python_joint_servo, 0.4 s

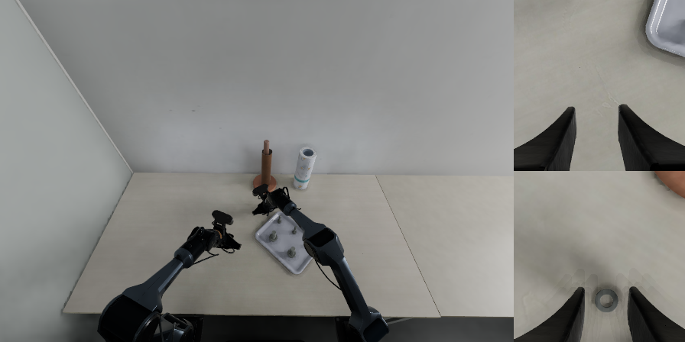R joints 33 146 -124 2 51 -1, 502 5 24, 33 20 -92, 52 -85 0, 33. L joints -24 82 -48 -1 35 -1, 299 165 135, 41 -18 -89, -40 -92 0, 32. Camera -61 43 952, 66 0 -75, 0 -100 0
right.servo_j([0.574, 2.542, -2.164, 0.039, 0.892, -0.022])
right.gripper.move(0.033)
left.servo_j([-0.415, 1.426, -0.833, -0.016, 0.610, -0.009])
left.gripper.move(0.032)

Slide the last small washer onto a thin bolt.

right.servo_j([0.573, 2.556, -2.151, 0.038, 0.884, -0.015])
right.gripper.move(0.026)
left.gripper.move(0.033)
